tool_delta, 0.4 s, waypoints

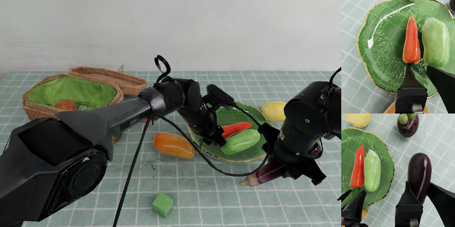R 248 427 299, 17 96 22, 53 10 -84, 38. L 117 469 423, 43 86 27, 53 -1 -85, 38. Camera 517, 1 68 74, 100 -1 0

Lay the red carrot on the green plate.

R500500500500500500491 L500499477500500500505
